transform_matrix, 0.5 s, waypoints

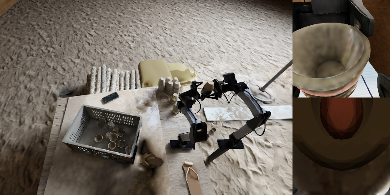R 245 68 392, -13 95 -28, 99 10 -11, 68. L 255 95 446, 30 -92 24, 95 29 -10, 97. Camera -426 542 1255, 59 -2 -81, -2 -100 2
right matrix: 0.071 0.989 -0.129 0.245 0.290 0.104 0.951 0.068 0.954 -0.105 -0.280 0.392; gripper: 0.068
left matrix: -0.029 0.952 0.304 0.255 -0.257 0.287 -0.923 0.095 -0.966 -0.105 0.236 0.446; gripper: 0.097

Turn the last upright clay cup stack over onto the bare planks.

right matrix: 0.087 0.995 -0.056 0.245 0.294 0.028 0.955 0.066 0.952 -0.100 -0.290 0.340; gripper: 0.066
left matrix: -0.075 0.814 0.575 0.249 -0.449 0.488 -0.749 0.161 -0.890 -0.315 0.329 0.459; gripper: 0.098
